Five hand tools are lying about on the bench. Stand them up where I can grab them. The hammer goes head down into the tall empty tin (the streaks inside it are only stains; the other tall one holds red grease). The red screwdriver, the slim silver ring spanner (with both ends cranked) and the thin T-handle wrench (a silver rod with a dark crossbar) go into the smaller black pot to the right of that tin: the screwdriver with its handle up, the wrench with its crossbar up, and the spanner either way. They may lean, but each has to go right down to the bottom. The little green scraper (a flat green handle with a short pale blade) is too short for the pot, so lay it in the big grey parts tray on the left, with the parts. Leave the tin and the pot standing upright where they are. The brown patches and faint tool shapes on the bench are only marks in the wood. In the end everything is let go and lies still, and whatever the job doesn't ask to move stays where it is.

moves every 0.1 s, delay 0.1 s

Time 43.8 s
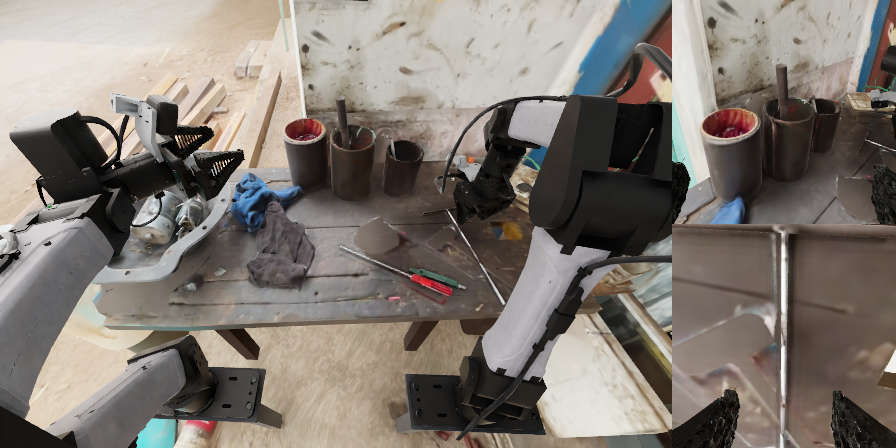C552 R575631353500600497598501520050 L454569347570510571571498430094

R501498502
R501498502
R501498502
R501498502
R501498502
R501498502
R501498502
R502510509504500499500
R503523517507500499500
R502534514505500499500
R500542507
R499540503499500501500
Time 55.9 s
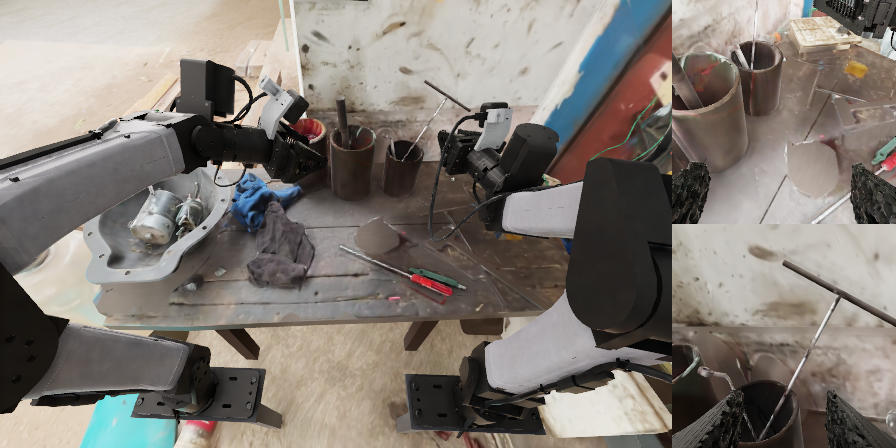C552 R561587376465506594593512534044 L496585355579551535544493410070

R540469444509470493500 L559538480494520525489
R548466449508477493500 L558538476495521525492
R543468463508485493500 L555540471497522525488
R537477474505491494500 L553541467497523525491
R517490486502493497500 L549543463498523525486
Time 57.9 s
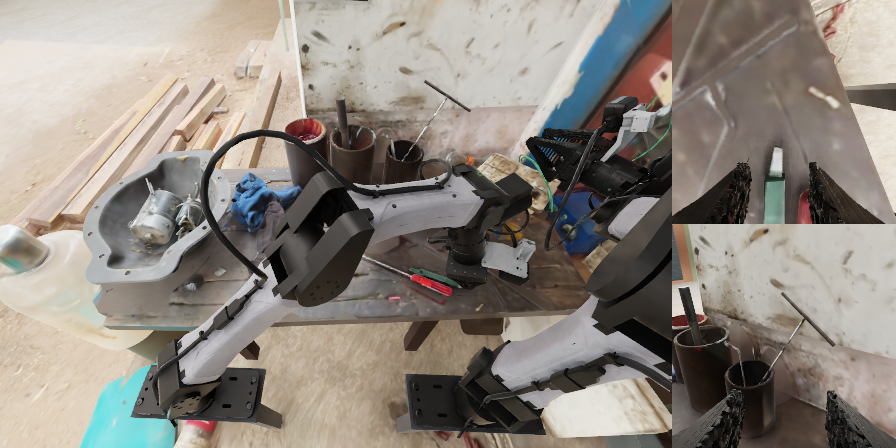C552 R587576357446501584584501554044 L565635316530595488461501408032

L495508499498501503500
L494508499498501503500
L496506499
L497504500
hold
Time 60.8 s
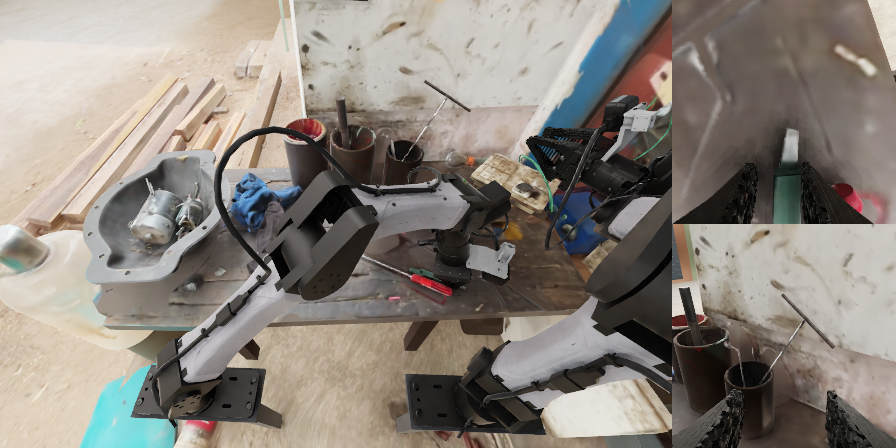C552 R587576357446501584584500554044 L562644320528595487462499408026

L500509496
L500509496
L500509496
L500508496
L500509496
L499509497
L498508497
L498508497
L497508497
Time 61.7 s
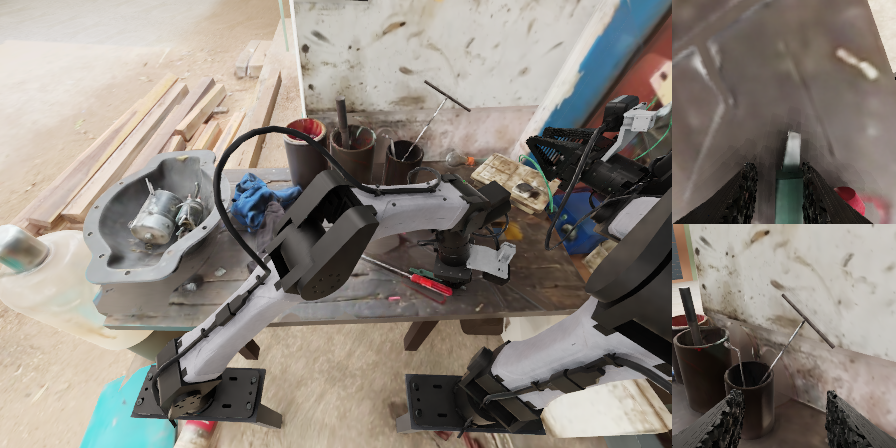C552 R587576357446501584584500554044 L562644320529595487462499408025

L497508497
L497508497
L497508497
L497505498499500502474
L497501497499500502474
L496501497499500503487
L497501497499500502487
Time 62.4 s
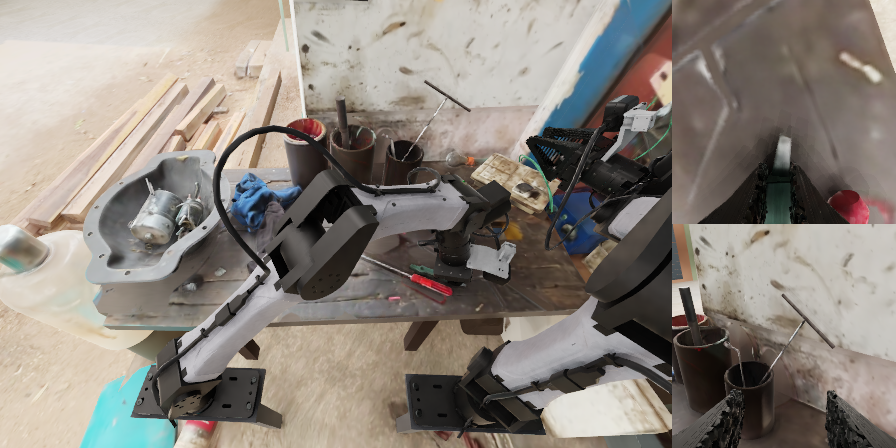C552 R587576357446501584584500554044 L563644320530595488462500408013

L497501497499500502487
L497501497
L490490496498498506490
L483479494496496509490
L475459506496487509490
L470441519498478506490
L458435531500468506490
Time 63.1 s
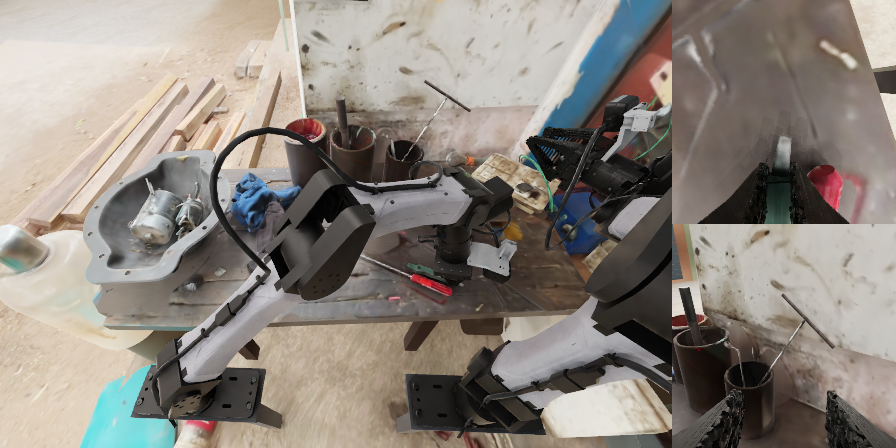C552 R587576357446501584584500554044 L559639319523596485467493406013

L446425545502461505490
L437422551504455503490
L430428549503452504490
L423442541502450506490
L423452537501449507490
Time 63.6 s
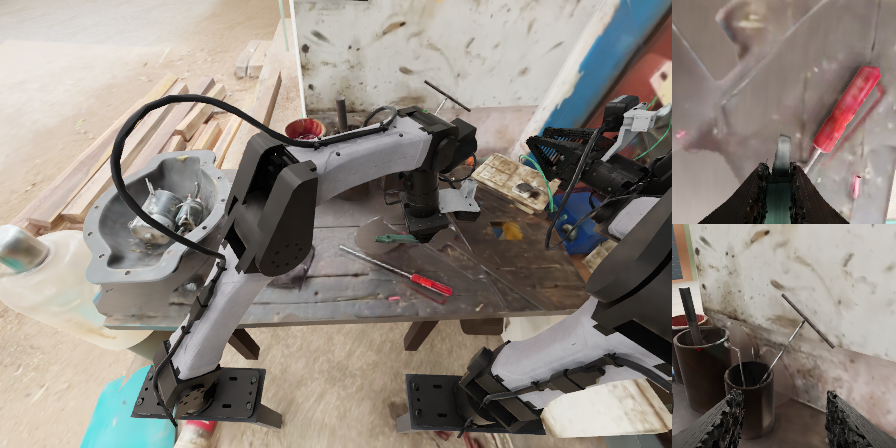C552 R587576357446501584584500554044 L538619338523597496518492402013

L418458531501447507490
L417458530502446506490
L413459526504444506490
L412459523505443505490
L409463517505441505490
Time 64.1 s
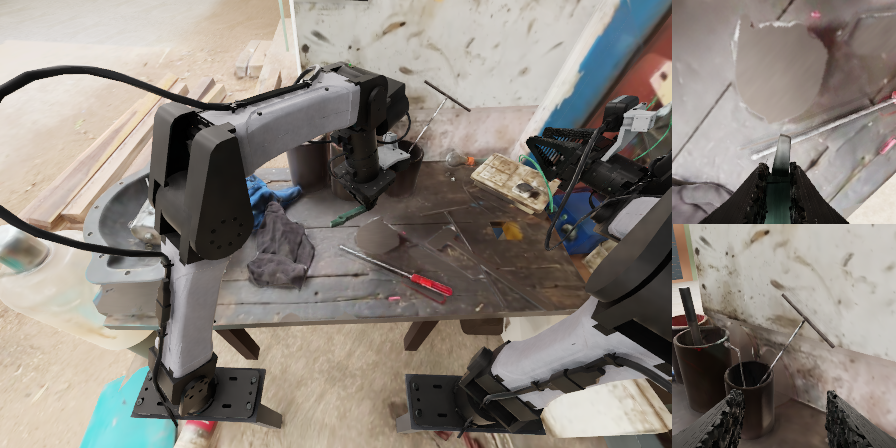C552 R587576357446501584584500554044 L509609350514599506574493433013

L409465513506440505490
L407468507506438505490
L407470502507437505490
L406473496508435506490
L406474491509434506490
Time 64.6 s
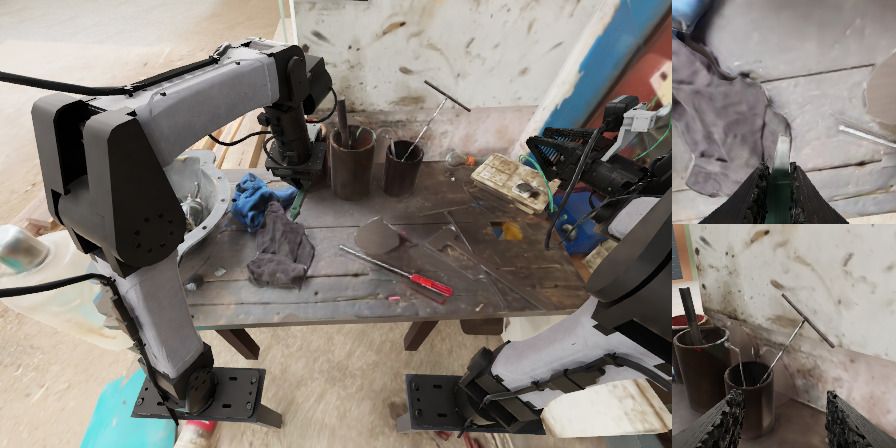C552 R587576357446501584584500554044 L479603354503599513600498494013

L406476485511432507490
L406477480512431507490
L407478474513429508490
L408479470514428508490
L410481463516426510490
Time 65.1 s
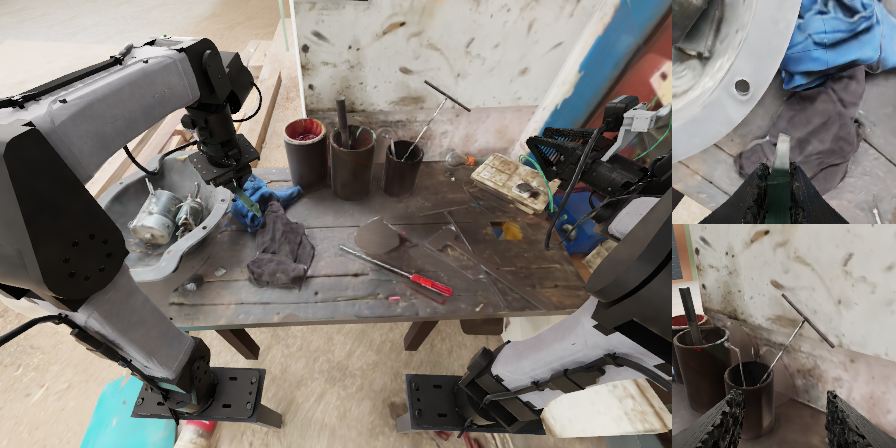C552 R587576357446501584584500554044 L442600349484598515565499576013

L412483458517425511490
L415484455520423512490
L416484454522422514490
L428497461521435514490
L438509470519448514490
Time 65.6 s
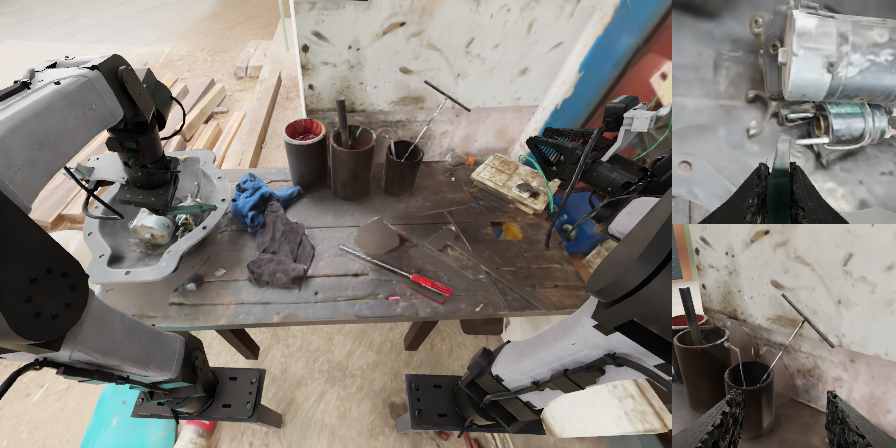C552 R587576357446501584584500554044 L410601334465594505478487597013

L460521482514468512490
L475524492510482511490
L485521498508490510490
L487516500507494510490
L489510499505495509490
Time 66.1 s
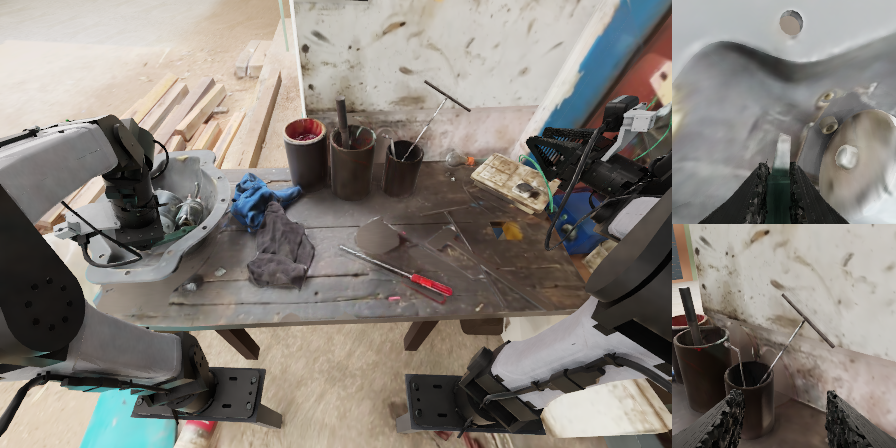C552 R587576357446501584584500554044 L403616328462592500455482588013

L491508494502497508490
L492501492500498507490
L493496491499498506490
L494493491499499505490
L494493491498499505490
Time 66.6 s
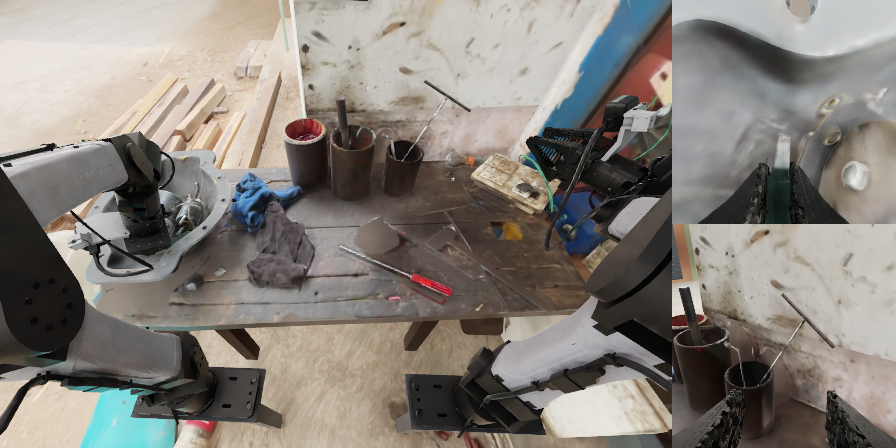C552 R587576357446501584584500554044 L403620328460591502454478586013

L494493491498499505490
L495493491498499505490
L495493491498499505490
L496493492499499505490
L497494494499499503490
L497496497
L498497500
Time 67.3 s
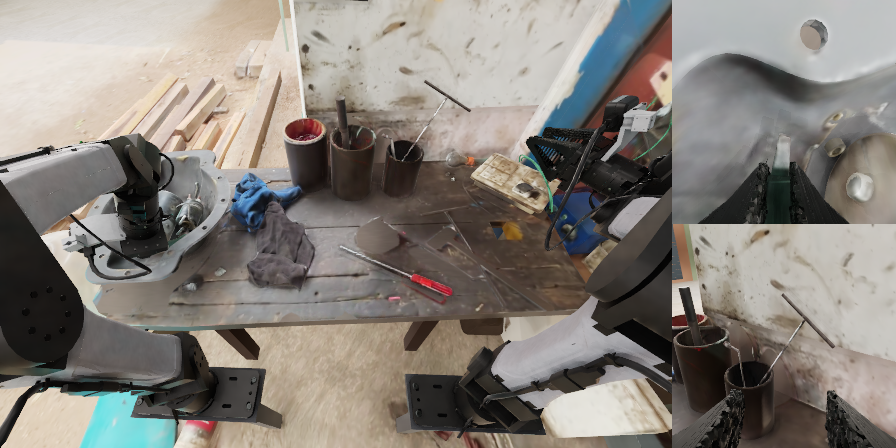C552 R587576357446501584584500554044 L401619326456590499454478586013

L499498502
L500498503
L500498503
L500498503
L500498502
L500498502
L500498502
L500498502
L500498502
L499498502501500500520
L500498502501500500520
L500499502501500500516
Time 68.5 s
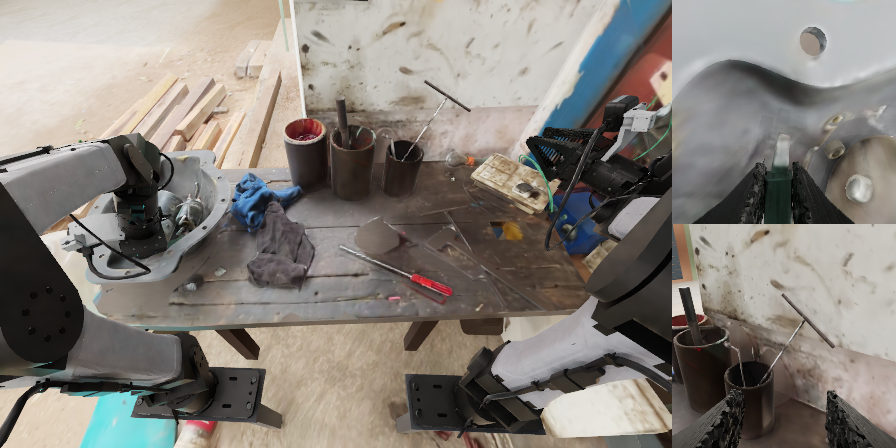C552 R587576357446501584584500554044 L401618326455590500454478586031

hold
L502489494496500499500
L504478488491501497500
L506457491489506496500
L508444494487510495500
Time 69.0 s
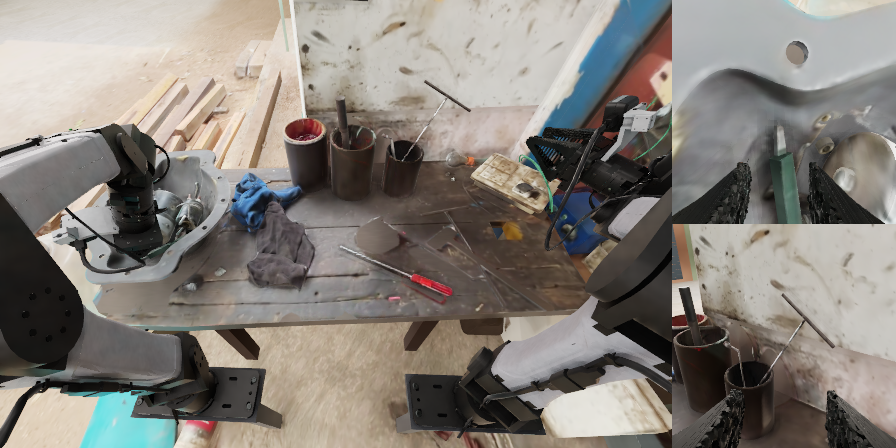C552 R587576357446501584584500554044 L401610326456590499454479586032

L520441510485528494500
L532447525481545493500
L552472536475561492500
L563490541472570493500
L573508538470574494510
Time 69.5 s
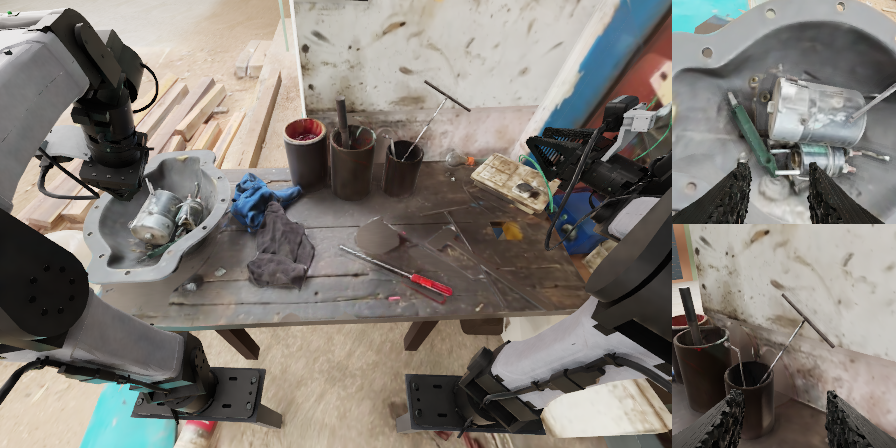C552 R587576357446501584584500554044 L413585341459590512504489599032

L576515537472576496510
L579520531474575497510
L581522528476574498506
L583525522477573499508
L584527518479572499505
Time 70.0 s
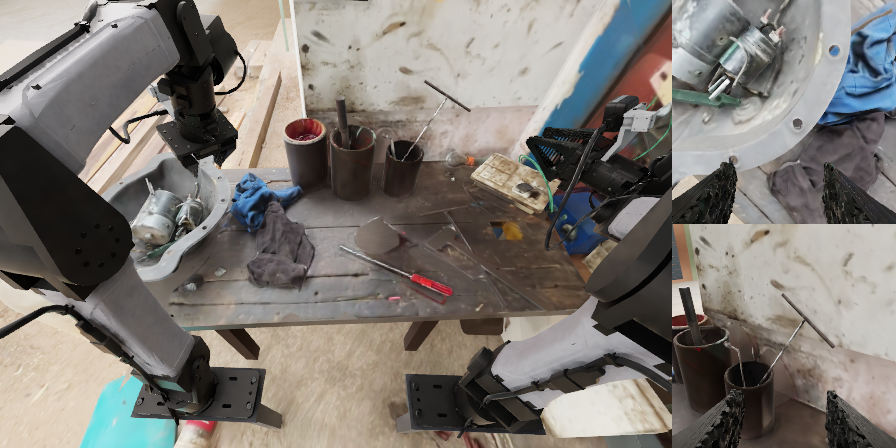C552 R587576357446501584584500554044 L444588354473595517583513554049

L585529510480571500507
L586530504481570500505
L587531498483569500506
L586532493484568500500
L585534487485567500500
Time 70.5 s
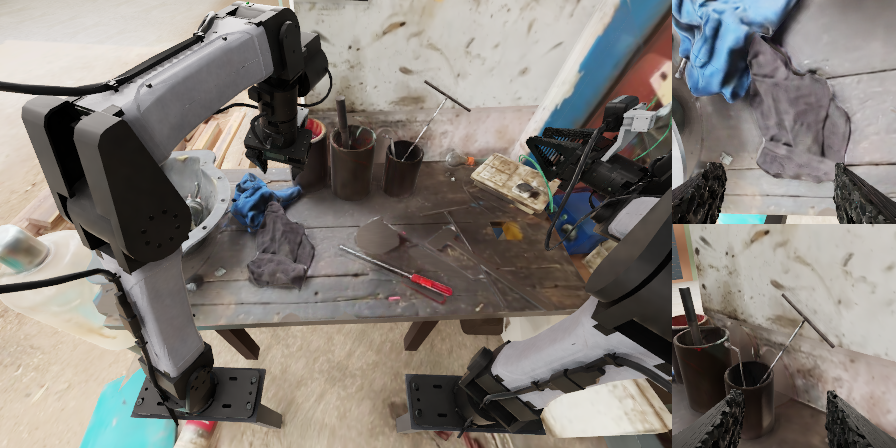C552 R587576357446501584584500554044 L477596354485598516593520468058

L586535484486566500500
L585537479487565499500
L585538475488564498500
L582540470488562498500
L581540466489561497500
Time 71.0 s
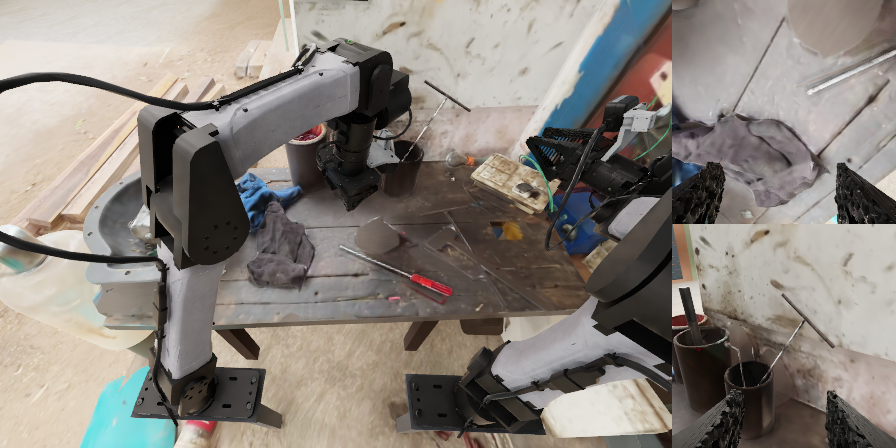C552 R587576357446501584584500554044 L507605344491599511539514409058

L578543462489559497500
L576545457489558497500
L571548457490552497500
L567550457490547497500
L553549468491534498500
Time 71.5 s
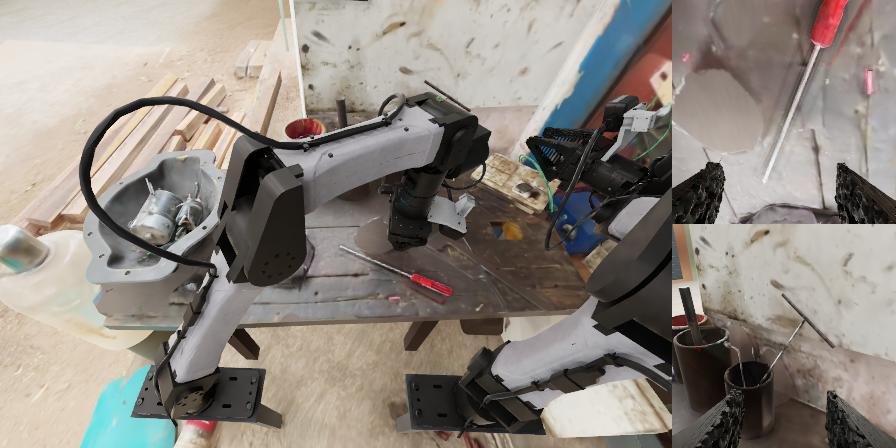C552 R587576357446501584584500554044 L533618327496600506472505404058

L542546478492522499500
L526535488493512499500
L515525493494506498500
L508518495494504498500
L508516495494503498500
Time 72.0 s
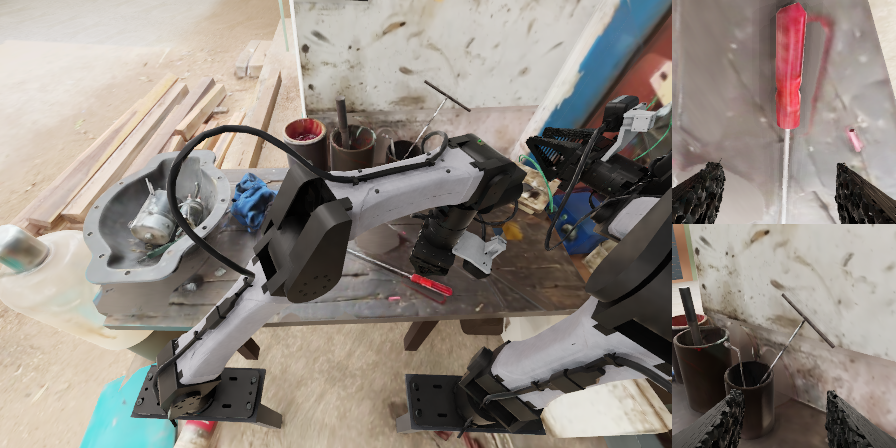C552 R587576357446501584584500554044 L542626322496600505455503411058

L507516494494502499500
L507516494494502499500
L506516495495502499500
L504513497496501499500
L502507498
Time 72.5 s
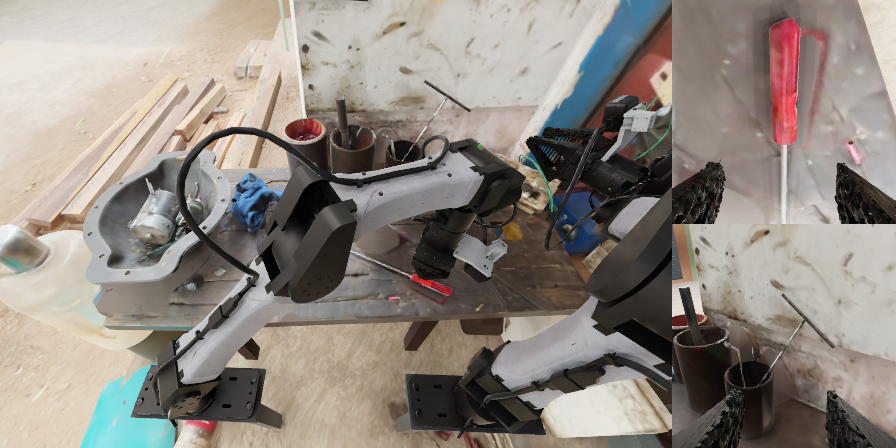C552 R587576357446501584584500554044 L544629321498600501453500412058

L499504499
L497504499
L496504500
L496503500
L497502501
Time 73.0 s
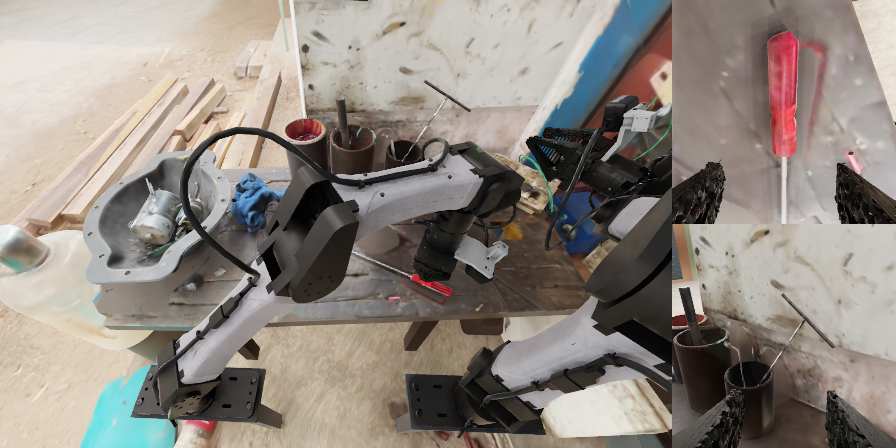C552 R587576357446501584584500554044 L544630321498600499453499412058

hold
hold
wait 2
L504511504502499498500
L509522507503499496500
L506528506503498497500
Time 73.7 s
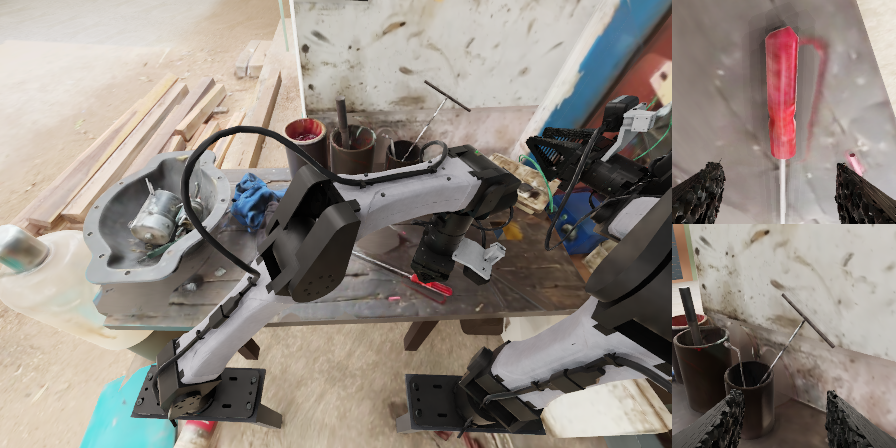C552 R587576357446501584584500554044 L543634321497600498453497412058

L505525506503498497500
L504519506503498497500
L504513505502499498500
L502507504
L500504503501499500500
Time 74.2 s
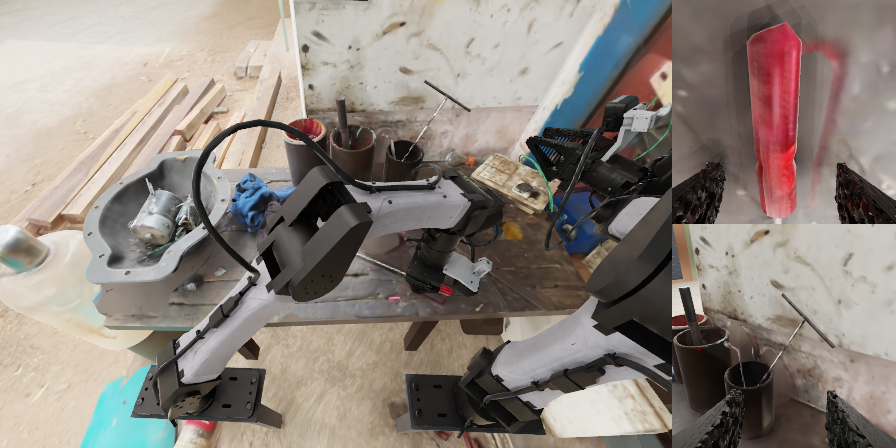C552 R587576357446501584584500554044 L543643321498600499453498412058

L498502501
L500499502
L500499502
L500499502
L500499502
L500499502
L500499502
L500499502
L500499502
L500499502
L499499501
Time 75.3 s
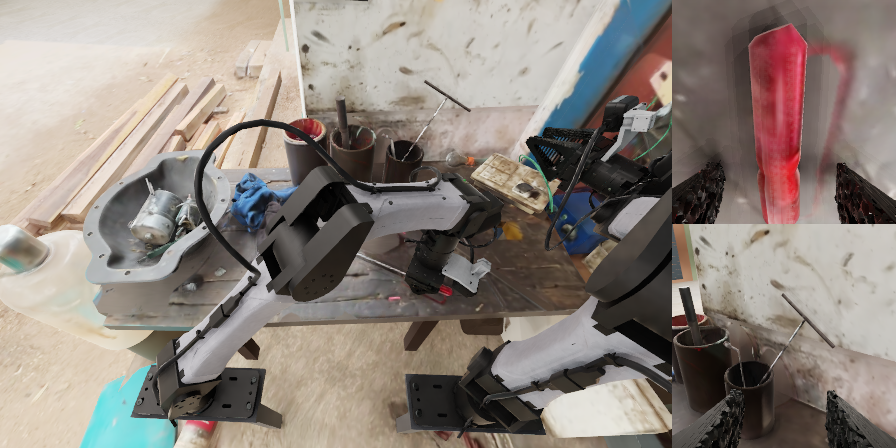C552 R587576357446501584584500554044 L543644321498600499453498412058

L499499501
hold
L499499500501499500460
L499499500501499500460
L499499500500500500461
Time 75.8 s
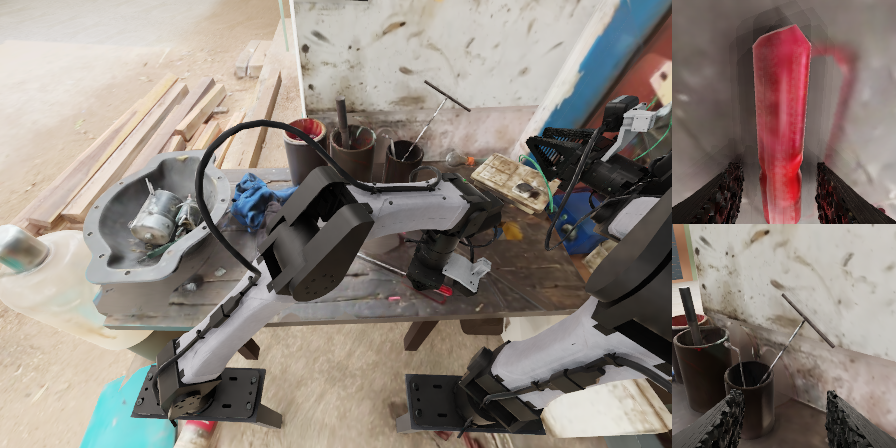C552 R587576357446501584584500554044 L543644321498600499454498411020

L499499500500500500480
L499499500500500500481
L499499500500500500481
L492488492500499501481
L485478485499498502490
L483452483500495497490
L486426485503492491490
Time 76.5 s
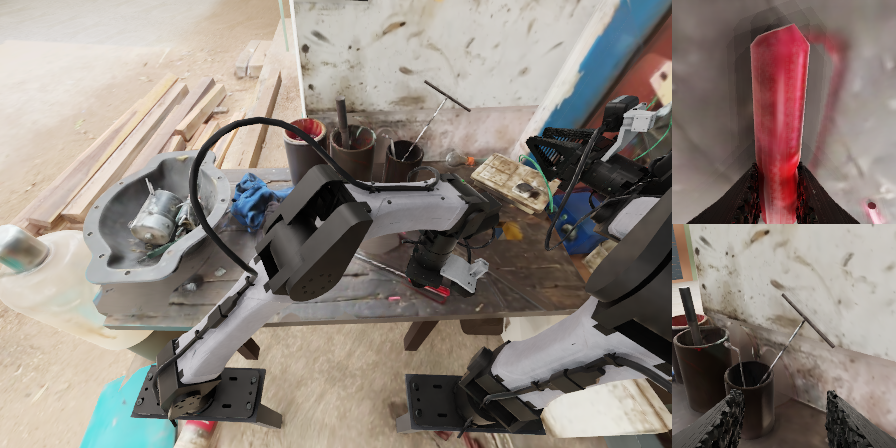C552 R587576357446501584584500554044 L539643319495600497457495410019

L499403500506488482490
L510393513509486476490
L516398526509483473490
L518405537509481472490
L519409544509480470490
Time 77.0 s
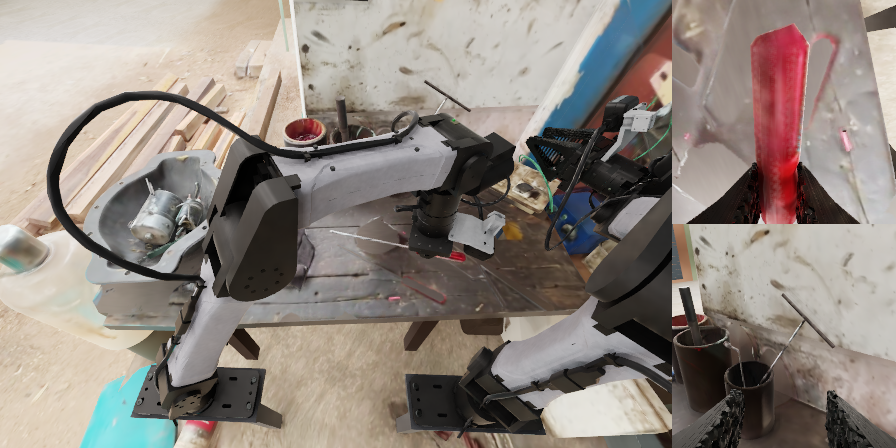C552 R587576357446501584584500554044 L542611326518598510475514404019

L520408546509480468490
L522406549510480465490
L523405552511480462490
L524406559513479459490
L527407566515478456490
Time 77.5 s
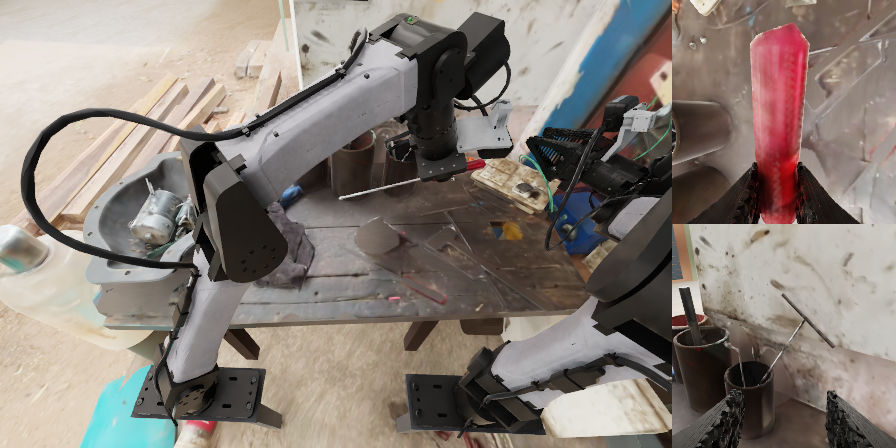C552 R587576357446501584584500554044 L546581348545584532512530405019

L525406572518476452490
L521405575520475449490
L510408571522474448490
L500406567524472446490
L488406557526471445490
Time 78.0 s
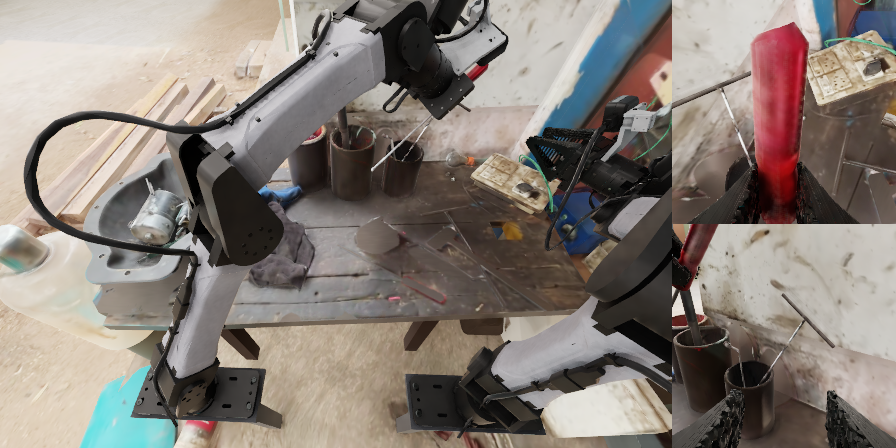C552 R587576357446501584584500554044 L550567375558555560556527421019

L479392549531470442490
L475403534531472446490
L473419524529475450490
L480445513522483463490
L489464507517490474490
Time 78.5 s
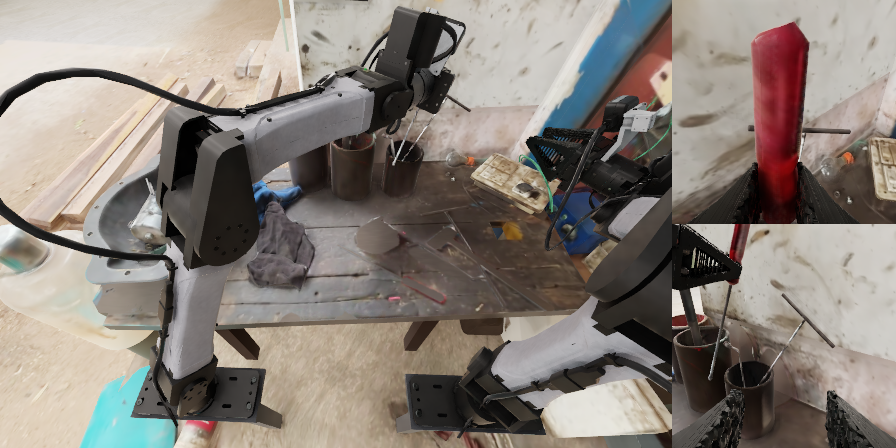C552 R587576357446501584584500554044 L545568391548523584585510449019

L492455502515495480490
L494448500515497483490
L495444498514498485490
L495448498513498487490
L495449497513498487490
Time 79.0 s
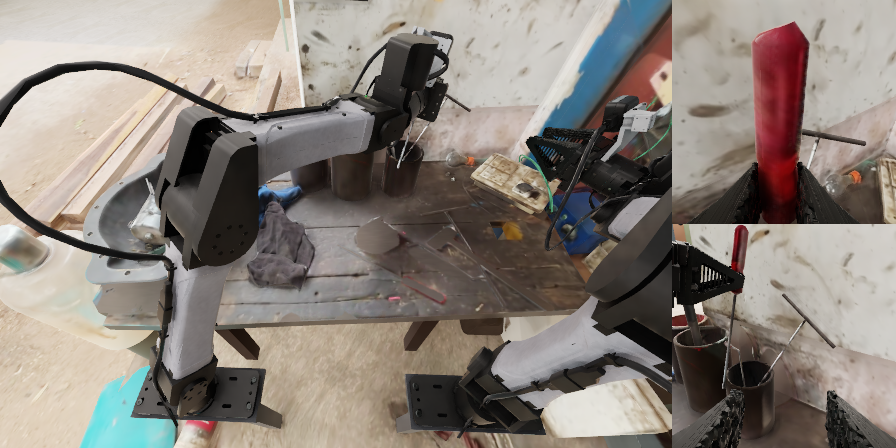C552 R587576357446501584584500554044 L545569393546518587587507452019

L495449497513499487490
L496450497512499488490
L497454496511500489490
L497459496510500490490
L498466497508500492490
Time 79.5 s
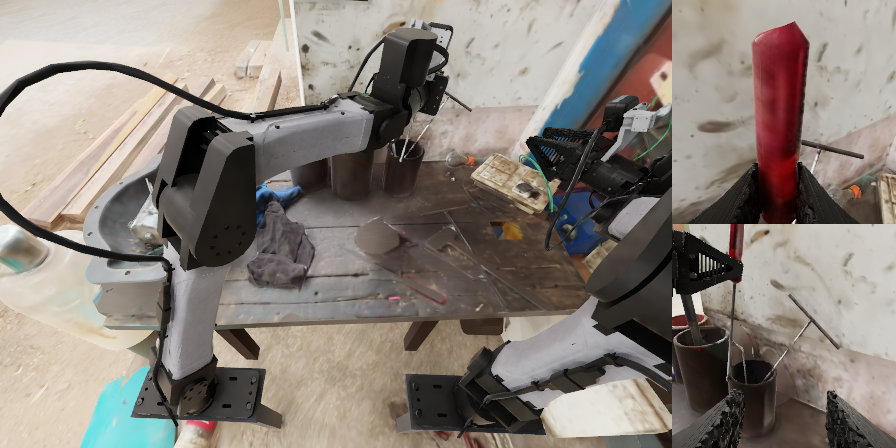C552 R587576357446501584584500554044 L544562393546510588588504453019

L499480498505500495490
L501495500
L502505501
L503508501
L503508501
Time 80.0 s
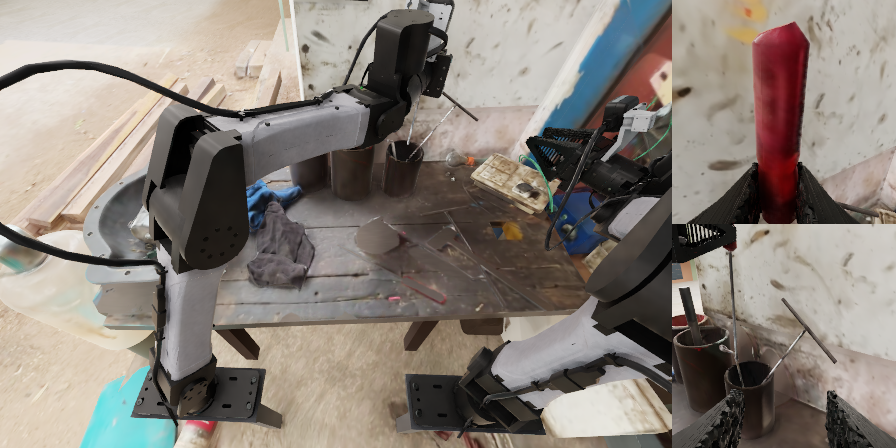C552 R587576357446501584584500554044 L543554392546502589589501454019

L503508501
L502508501
L502507501
L503507501
L502507501
L502507501
L502506501
L502505501
L502504501
L502503501
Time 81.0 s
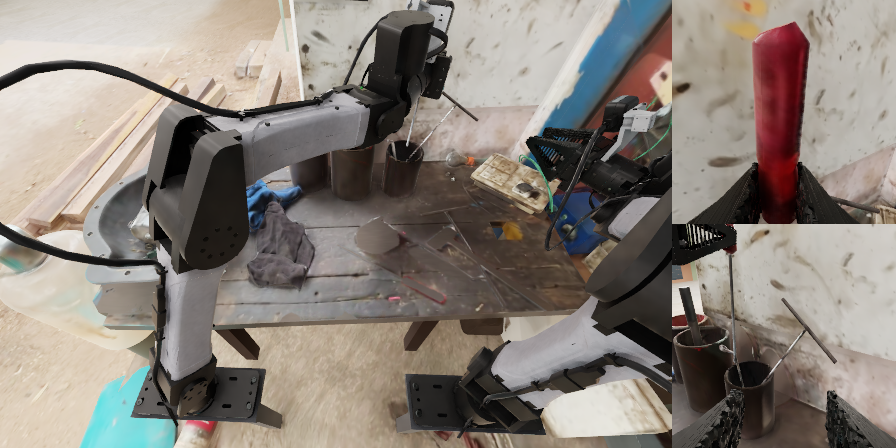C552 R587576357446501584584500554044 L543555392546503589589502454019

L502503501
L502502501
L502503501
L501503501
L501502501
hold
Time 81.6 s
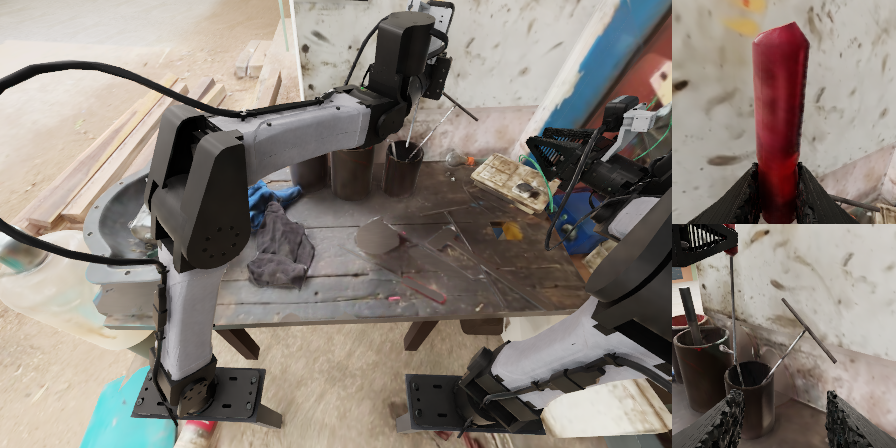C552 R587576357446501584584500554044 L543556392546504589589502454019

hold
hold
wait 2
L504508504
L508517509
L514531513498500504490
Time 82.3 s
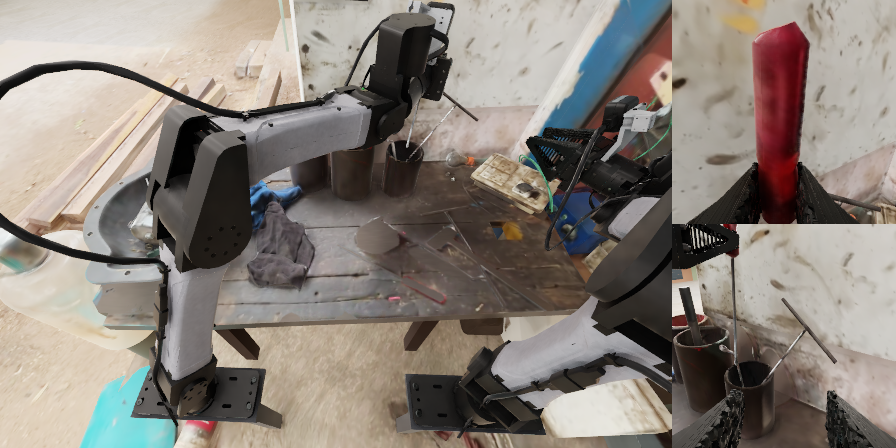C552 R587576357446501584584500554044 L544558393546504589589502454019

L518539514497500506490
L518540512497500507490
L515539510497500508490
L511537507497499509490
L510535504498499509490
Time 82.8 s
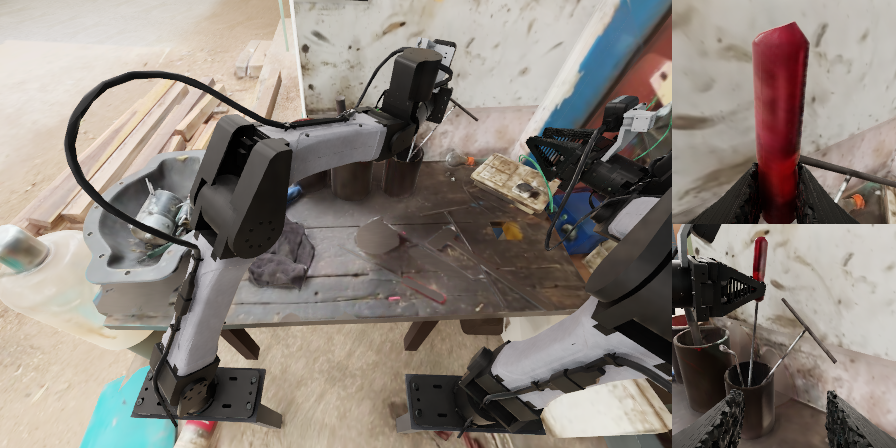C552 R587576357446501584584500554044 L550575399545513588588505454019

L508532501498499508490
L507530500499500507490
L505527500499500506490
L503526500500499506490
L502525500500499505490
